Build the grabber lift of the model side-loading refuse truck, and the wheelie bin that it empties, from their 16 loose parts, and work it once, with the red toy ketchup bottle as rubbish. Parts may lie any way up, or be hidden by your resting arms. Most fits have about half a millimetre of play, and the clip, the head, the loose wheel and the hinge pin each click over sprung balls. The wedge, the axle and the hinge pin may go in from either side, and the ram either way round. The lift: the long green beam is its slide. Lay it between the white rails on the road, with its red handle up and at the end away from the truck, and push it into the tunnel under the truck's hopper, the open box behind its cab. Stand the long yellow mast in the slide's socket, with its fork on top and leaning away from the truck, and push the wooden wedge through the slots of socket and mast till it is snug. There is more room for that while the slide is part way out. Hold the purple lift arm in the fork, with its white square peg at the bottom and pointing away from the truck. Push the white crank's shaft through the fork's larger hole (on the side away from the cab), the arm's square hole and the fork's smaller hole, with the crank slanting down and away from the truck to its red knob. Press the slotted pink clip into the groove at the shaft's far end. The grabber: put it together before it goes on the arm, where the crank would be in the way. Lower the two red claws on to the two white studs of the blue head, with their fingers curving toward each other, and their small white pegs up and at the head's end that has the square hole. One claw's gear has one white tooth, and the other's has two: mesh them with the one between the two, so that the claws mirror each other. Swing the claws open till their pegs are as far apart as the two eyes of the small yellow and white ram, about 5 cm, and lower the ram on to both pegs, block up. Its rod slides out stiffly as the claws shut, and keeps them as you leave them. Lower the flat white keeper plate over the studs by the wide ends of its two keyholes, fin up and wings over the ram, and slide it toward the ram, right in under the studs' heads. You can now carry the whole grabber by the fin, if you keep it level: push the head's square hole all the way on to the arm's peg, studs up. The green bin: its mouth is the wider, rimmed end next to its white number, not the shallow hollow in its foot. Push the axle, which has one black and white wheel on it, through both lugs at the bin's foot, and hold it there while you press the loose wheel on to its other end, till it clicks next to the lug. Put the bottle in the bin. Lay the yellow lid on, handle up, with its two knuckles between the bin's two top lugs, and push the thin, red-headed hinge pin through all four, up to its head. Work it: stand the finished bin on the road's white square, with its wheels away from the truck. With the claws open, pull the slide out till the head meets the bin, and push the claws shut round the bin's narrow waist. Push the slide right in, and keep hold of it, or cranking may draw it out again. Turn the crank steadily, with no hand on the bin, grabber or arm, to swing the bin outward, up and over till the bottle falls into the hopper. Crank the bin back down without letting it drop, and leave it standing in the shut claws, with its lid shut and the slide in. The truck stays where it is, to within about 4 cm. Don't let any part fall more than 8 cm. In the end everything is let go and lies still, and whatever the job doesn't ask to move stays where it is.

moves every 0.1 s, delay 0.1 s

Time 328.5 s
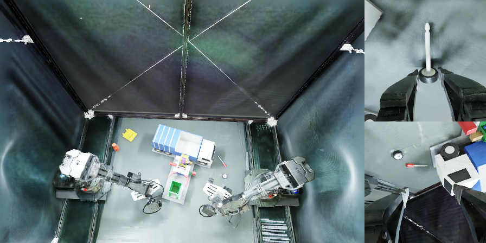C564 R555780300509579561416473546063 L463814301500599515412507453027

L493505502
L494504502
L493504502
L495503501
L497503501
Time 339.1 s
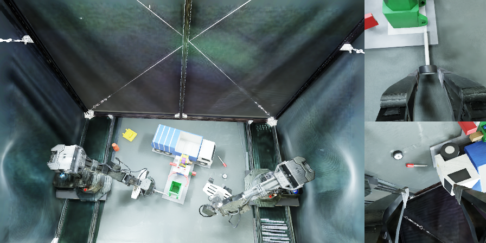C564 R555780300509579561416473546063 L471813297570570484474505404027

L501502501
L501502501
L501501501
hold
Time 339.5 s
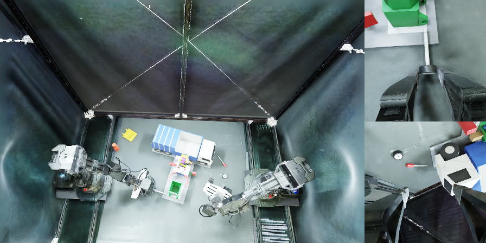C564 R555780300509579561416473546063 L471813297570570484474504404027

hold
hold
R505506504497501500481
R511513508495501499481
R518522513489502499490
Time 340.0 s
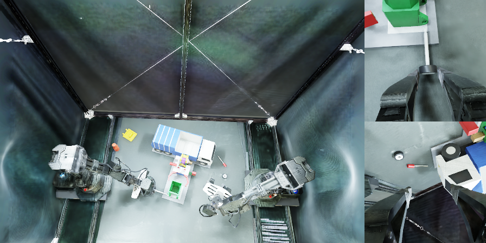C564 R556782301509580559416475548046 L471813297570570484474504404027

R523527516486503498500
R521525515486503499500
R521527514485503498500
R520528512485503498500
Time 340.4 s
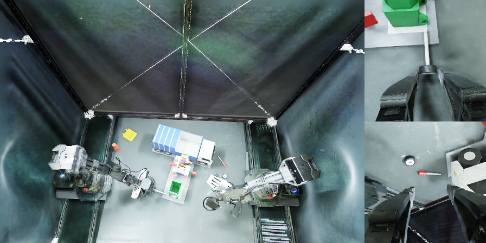C564 R563791306513589544417485554045 L471813297570570484474504404027

R518527512486504499500
R513517507491503499500
R510515504493501499500
R509516503494500499500
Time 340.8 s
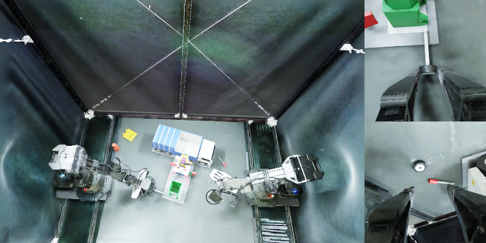C564 R568797310515593532419493558045 L471813297570570484474504404027

R508517504494501499500
R508514504495502499500
R507512502495501499500
R507512502496501499500
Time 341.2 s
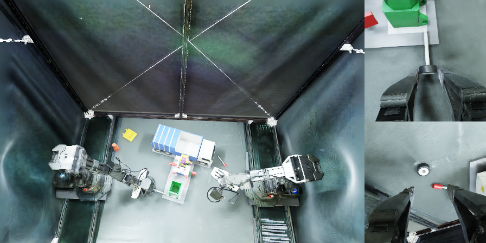C564 R570801312515595526420496560045 L471813297570569484474504404027

R506511501496501499500
R506511501497500498500
R506511501497500498500
R506510501497500498500
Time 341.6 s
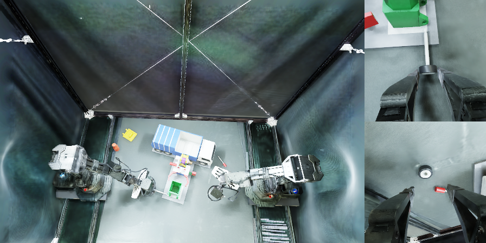C564 R571804312515596523420498560045 L471813297570569484474504404027

R505507500
R505505499
R504504498
R504504498
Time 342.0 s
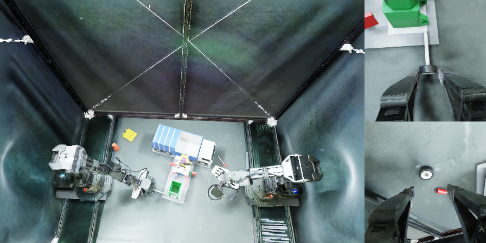C564 R571805313516596522421499561045 L472813297570569484474504404027

R502503499
R502502499
hold
hold
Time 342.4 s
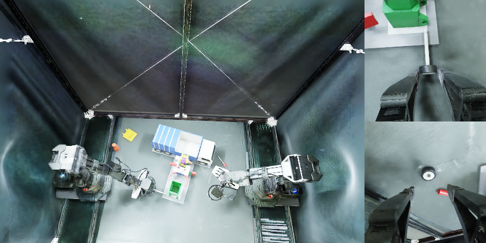C564 R572805313517596521421500561045 L472813297570569484474504404027

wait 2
R500505500
R501511501
R502517503
R503518504
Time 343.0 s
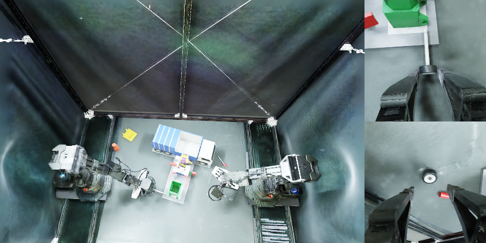C564 R572809312517596521420501560045 L472813297570569484474504404027

R502516505
R502510504
R502508504
R502508503
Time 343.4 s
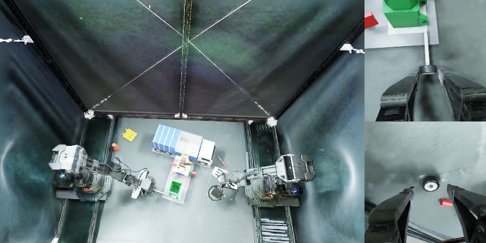C564 R573813313516596521420501560045 L472813297570569484474504404027

R501508503
R501508503
R502508503
R502508504
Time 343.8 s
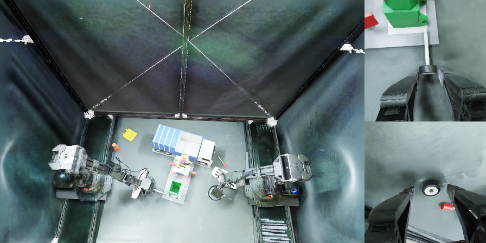C564 R573816314516596521420501560045 L472813297570569484474504404027

R502505503
R501502502
R501502502
R501502502
R502502502
R502502502
R502502502
R502502502
R502502502
R502502502
R502502502
R502502502
R502502502
R502502502
R502502502500501499494
R502502502500501499494
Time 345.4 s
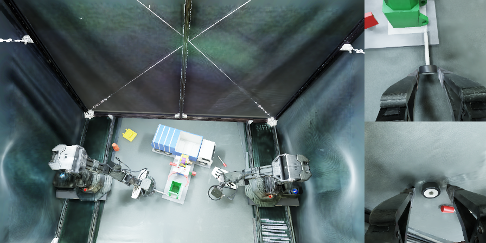C564 R573817314516596521420500560042 L472813297570569484474504404027

R502501502500501499487
R503501501500501499487
R503501500500501499487
R503502500500501499487
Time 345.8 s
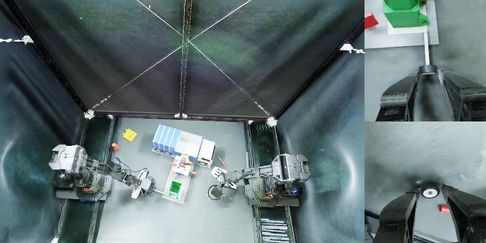C564 R572817315515596522420499559026 L472813297570569484474504404027

R504502500500501499487
R504502500500501499487
R504502500499501499494
R504502500500501499494
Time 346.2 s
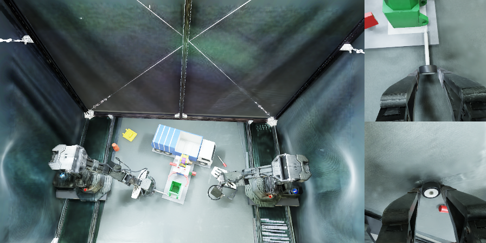C564 R572817315515596522419499559026 L472813297570569484474504404027

R504501500500501499494
R504501500500501499504
R504502500
R504502500
R504502500
R504501500
R504501500
R504502500
R504502500
R504502500
R504501500
R504501500
R504502500
R503494500
R502486500
R500479500
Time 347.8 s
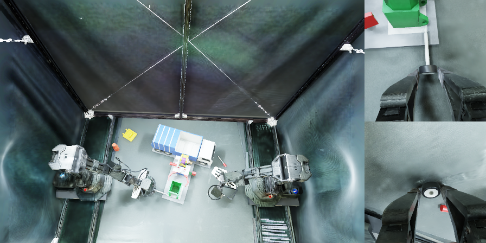C564 R574816315518596521420501560026 L472813297570569484474504404027

R495476500500499503500
R492482500500499504500
R491488500500499504500
R491492501
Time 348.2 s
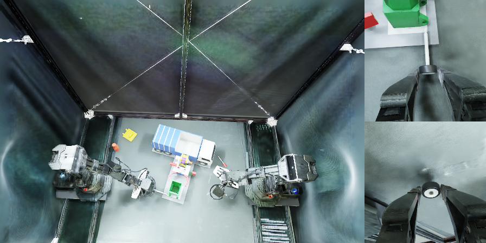C564 R575811314518596521420502560026 L472813297570569484474504404027

R492494501
R491494501
R492494501
R494496501
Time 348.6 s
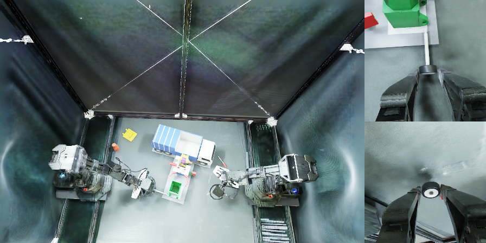C564 R574810314516596521420500560026 L472813297570569484474504404027

R496497501
R498499500
hold
hold
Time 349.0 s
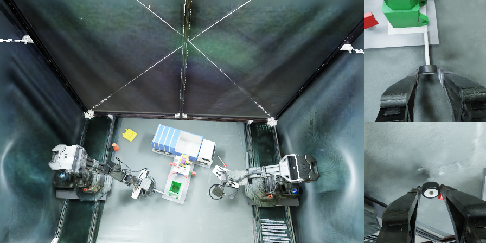C564 R573810314515597521420500559026 L472813297570569484474504404027

hold
R500489500
R500478499
R493476498498503508500
R485480497496506515500
R482485497495508518500
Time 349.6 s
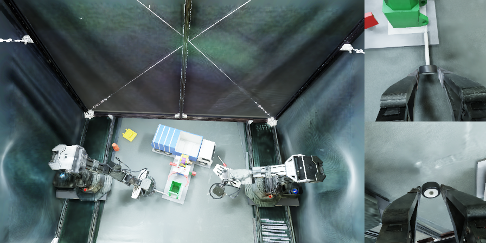C564 R570802314507598519421494562026 L472813297570569484474504404027

R484488498494510518500
R485490497493511518500
R488492496492511518500
R487492495492511518500
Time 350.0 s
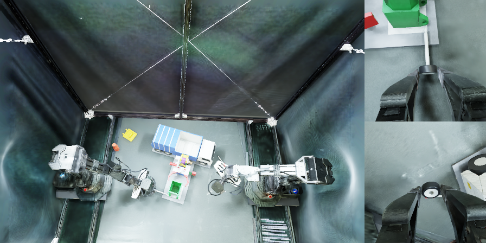C564 R563797313485598513432481571026 L472813297570569484474504404027

R486492495492511518500
R485492494492511518500
R485492494492511518500
R483491493491511518500
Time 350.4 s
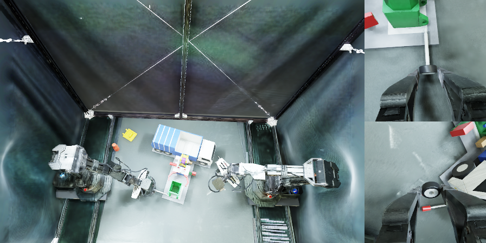C564 R557792312464593508447472580026 L472813297570569484474504404027

R483491492491510517500
R481490492491510518500
R480490491490510518500
R479489489489510518500
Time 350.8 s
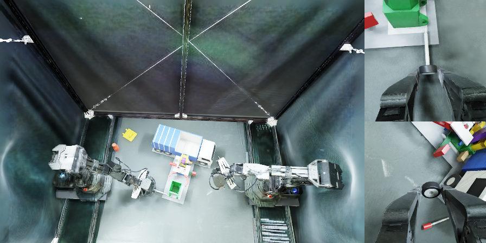C564 R549787310444582505463469588026 L472813297570569484474504404027

R478489488489509517500
R476488486488508517500
R475488485488509517500
R474490484488509516500
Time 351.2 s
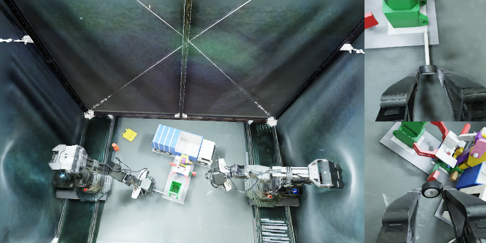C564 R540780306426567503480474594026 L472813297570569484474504404027

R473490482488509515500
R472490481488509515500
R470489481487510515500
R468487480488511515500
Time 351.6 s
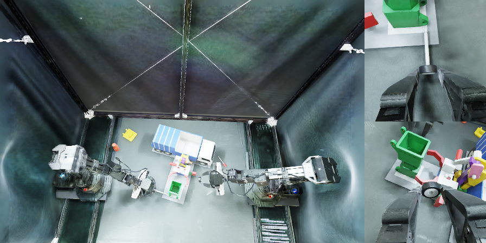C564 R530775301415552503494484599026 L472813297570569484474504404027

R466485480488511515500
R476489485492508510500
R476490484492509510500
R473490482492510511500
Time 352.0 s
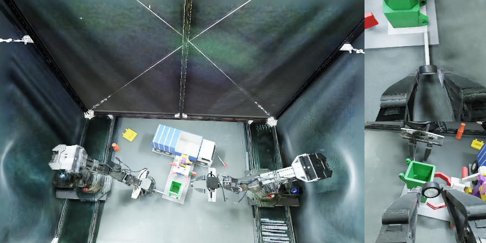C564 R520770295408539509508495600026 L472813297570569484474504404027

R478492483494508509500
R480496477494509509500
R479500472493511510500
R483500473494509509500
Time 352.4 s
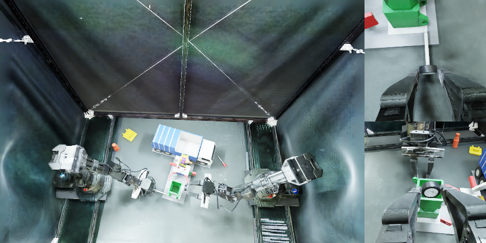C564 R512768288406529518520504598026 L472813297570569484474504404027

R500512481498507504500
R514524490501506500500
R521528491502505498500
R516537495502503498500
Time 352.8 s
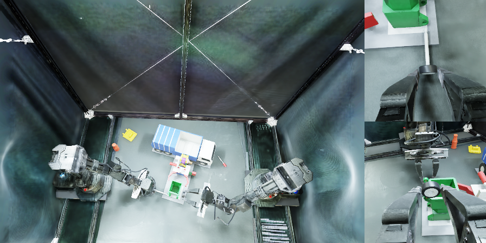C564 R514775282407526525527506596026 L472813297570569484474504404027

R508543499
R503546501
R503532501
R502531502
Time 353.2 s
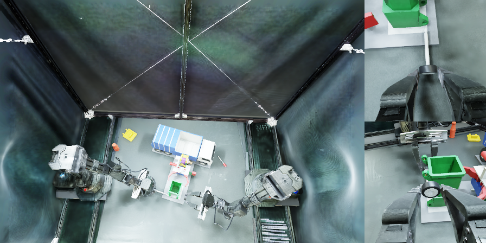C564 R514786282407527526529506596026 L472813297570569484474504404027

R500536502
R499540503
R499530504
R497522503
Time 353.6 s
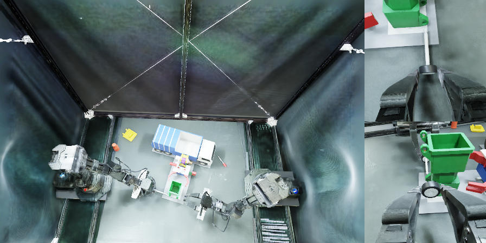C564 R514798283408528526528504596026 L472813297570569484474504404027

R497520502
R497519502
R497516502
R498512501
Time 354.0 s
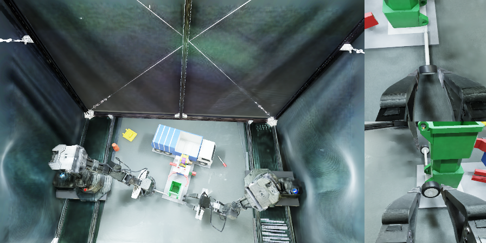C564 R513805283408528526528504596026 L472813297570569484474504404027

R499510502
R499509502
R499508502
R499508502
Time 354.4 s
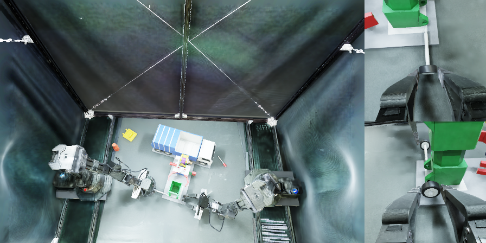C564 R512808283407528526528504596026 L472813297570569484474504404027

R499508502
R500505501
R501502501
hold
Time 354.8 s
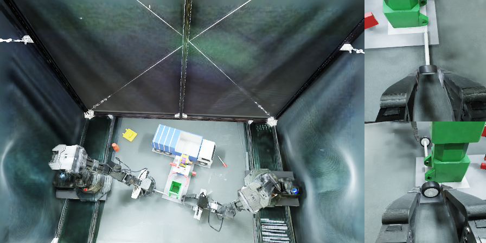C564 R512810284408528526528504596026 L472813297570569484474504404027

hold
R501500502
hold
hold
R502501501
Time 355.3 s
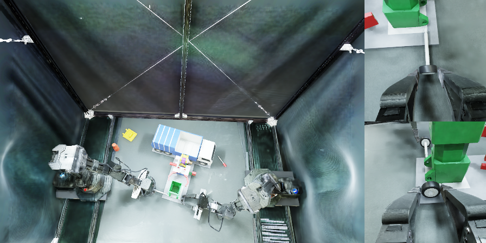C564 R512810284407527526528504596026 L472813297570569484474504404027

R502501501
R502501501
R502501501
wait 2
R498501501 L502500501
R495501502 L503501500
R494501502 L503501500501500501490
R491500502500501501500 L504501500
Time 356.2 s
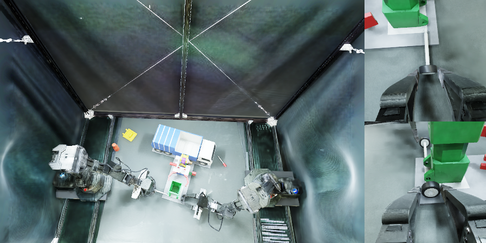C564 R511810284407527526528504596026 L472813297570570484474504404028

R490500500 L504501499
R489500500 L504500498
R492500500 L503500497
R495500499 L502501498
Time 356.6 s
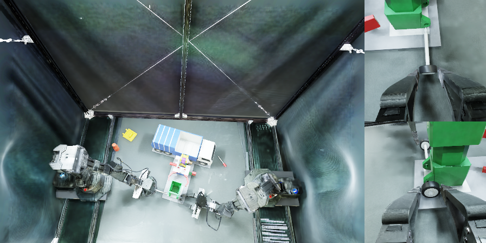C564 R509810285407526527529505596026 L473813297570570485474505403028

R497500499 L501501498
R497500499
R497500499
R497500499
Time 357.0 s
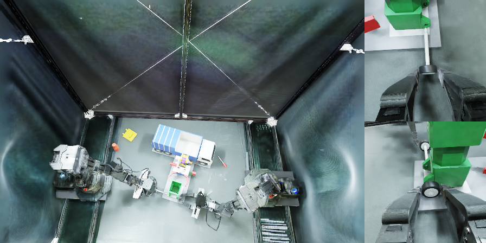C564 R509810285407526527529505596026 L473813297570570485475505403028

R498500499
hold
hold
hold
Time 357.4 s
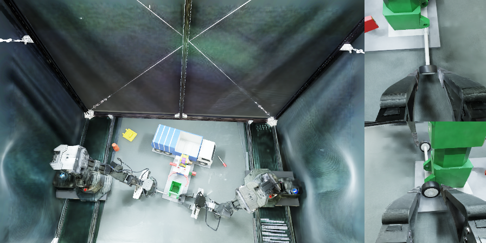C564 R508810285407526527529505596026 L473814297570570485474505404028

hold
L500500500
R499500500 L500500500499500499490
R498499500501501500500
R498499499
L500500501
R499499498
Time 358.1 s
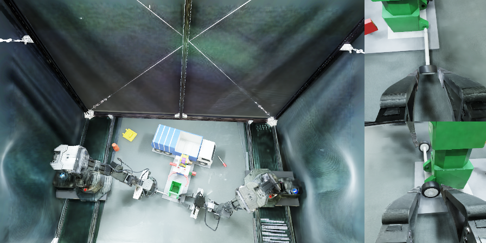C564 R508810285408526528530504595026 L474813296570569484473505404028

R500499498 L501500501
L502500500
L504500500
L505500499
L506500499
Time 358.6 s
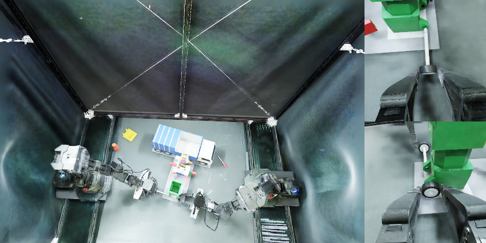C564 R508810285408526528530504595026 L474813297570570484474505404028

L507500498
L505499499
L503499499
hold
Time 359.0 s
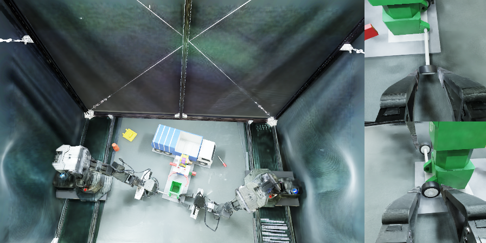C564 R508810285408526528530504595026 L476813296570570484474505404028

L502499499
hold
hold
hold
hold
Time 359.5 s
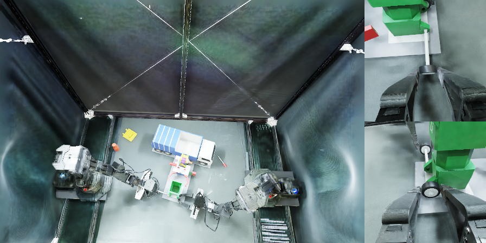C564 R508810285408526528530504595026 L476813296570569484474505404028

R501500501500499501500 L505500498
R502499501500498501500 L509500497500499500490
R502500500 L512500496
R504501503499498500500 L514500496
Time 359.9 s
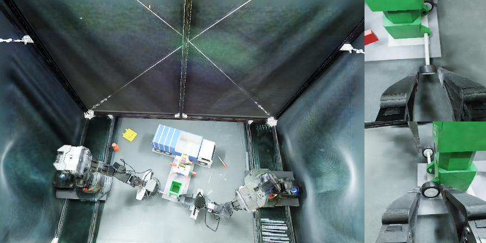C564 R507810284407524526528504596026 L478813295570569485475504403028

R504501504 L514499496500499500490
R503501505 L512500496
R502501505 L509500497
R503500504 L508500498
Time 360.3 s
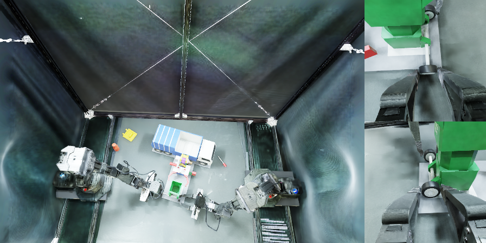C564 R508810284406525524526505596026 L483813294570570485476504403028

R502500503 L507499499500499500490
R501499502 L505500499
R500498501 L505500499
L505500499
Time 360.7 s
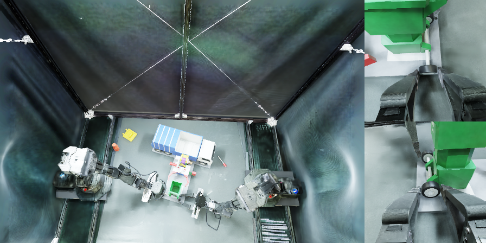C564 R508810284406525525527504596026 L485813293570570486477503403028

L505500499
L506499498
L503500499
hold
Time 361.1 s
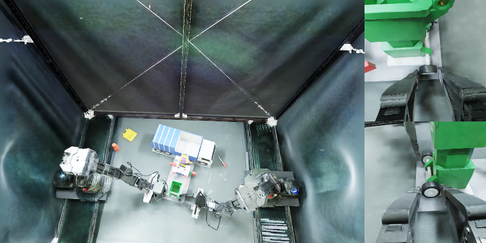C564 R508810284406525525527504596026 L487813293570570486477504403028

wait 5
R500501501
R501501502
R501501502
hold
